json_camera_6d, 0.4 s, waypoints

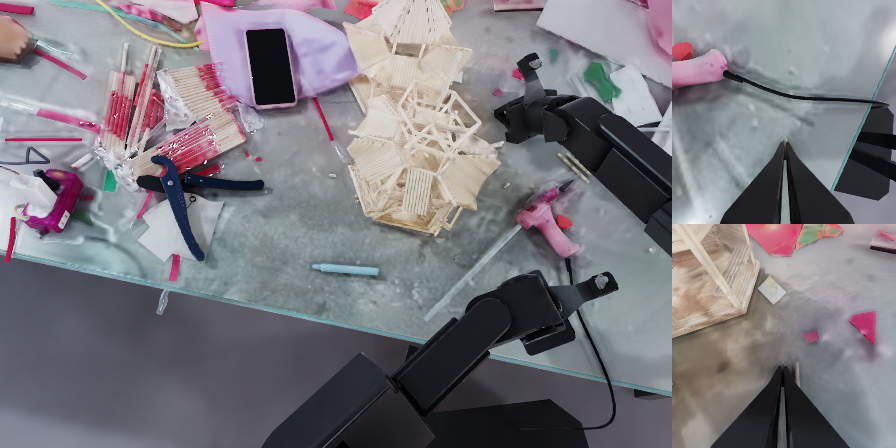R 311 -209 877, -38 -27 88, 88 -40 25, 3. L 312 140 707, 47 22 86, 31 86 -40, 3. Camera 699, 5 -43 -90
{"right": {"position": [0.311, -0.209, 0.877], "rotation": [-0.287, -0.873, -0.393, 0.881, -0.402, 0.251], "gripper": 0.003}, "left": {"position": [0.312, 0.140, 0.707], "rotation": [0.828, -0.452, -0.332, 0.313, 0.863, -0.396], "gripper": 0.003}}

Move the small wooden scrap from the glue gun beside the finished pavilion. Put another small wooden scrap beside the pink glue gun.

{"right": {"position": [0.311, -0.212, 0.875], "rotation": [-0.297, -0.870, -0.393, 0.876, -0.413, 0.251], "gripper": 0.000}, "left": {"position": [0.311, 0.140, 0.710], "rotation": [0.829, -0.454, -0.327, 0.315, 0.862, -0.398], "gripper": 0.000}}
